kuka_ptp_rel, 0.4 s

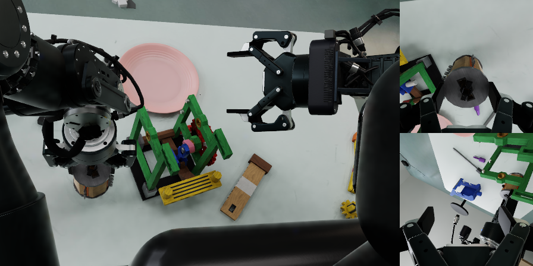R joints 113 -50 -14 116 -112 22 14, 356 -51 319, 39 63 -67, -87 1 -50, 84. L joints -115 18 50 -103 0 -16 24, 300 150 129, 4 -8 -100, 8 99 -7, 67. Camera 3 203 857, 42 -30 -85, -15 -95 27

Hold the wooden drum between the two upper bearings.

R: PTP_REL {A1 -1.75, A2 3.89, A3 -0.95, A4 -2.89, A5 -2.99, A6 -2.49, A7 0.16}
R: GRIP(84.1)
L: PTP_REL {A1 -9.76, A2 9.68, A3 0.83, A4 -7.37, A5 8.22, A6 -2.54, A7 -5.20}
L: GRIP(51.4)
